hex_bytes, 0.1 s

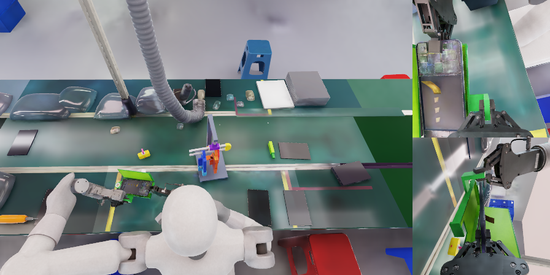R -273 1068 387, -93 23 29, -23 -97 3, 7. L -384 1091 336, 55 84 2, -16 13 -98, 8. Camera 1244, 1 84 55, 100 -2 0

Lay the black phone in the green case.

7DE7FD807800800800FFF800800800800800800FFF
